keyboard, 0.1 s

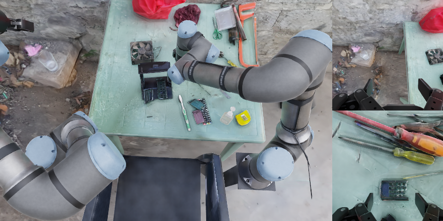R 95 1070 648, 1 100 0, 54 0 -84, 80. L -490 664 560, 1 86 51, 100 1 -3, 87. Camera 1108, 1 93 37, 100 -1 0

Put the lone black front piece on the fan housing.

R> f2
